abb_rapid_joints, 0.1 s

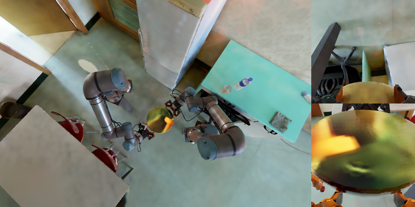R joints 122 -98 142 -107 -53 49, 27 -89 89, -63 31 -71, 45 90 0, 87. L joints -56 -77 121 -108 -52 -127, -145 -7 93, 63 -32 -71, 45 89 -1, 88. Camera -171 -55 1366, 18 8 -98, 39 -92 0
T_ROB_R: MoveAbsJ [121.8,-97.7,142.4,-107.0,-52.8,49.4], vmax, fine, tool0;
T_ROB_R: g_MoveTo 87.4;
T_ROB_L: MoveAbsJ [-55.9,-77.4,121.2,-108.3,-52.3,-127.4], vmax, fine, tool0;
T_ROB_L: g_MoveTo 87.6;

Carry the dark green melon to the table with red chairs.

T_ROB_R: MoveAbsJ [124.9,-98.5,143.7,-109.3,-51.1,52.6], vmax, fine, tool0;
T_ROB_R: g_MoveTo 87.6;
T_ROB_L: MoveAbsJ [-57.6,-76.4,119.7,-106.3,-53.0,-129.5], vmax, fine, tool0;
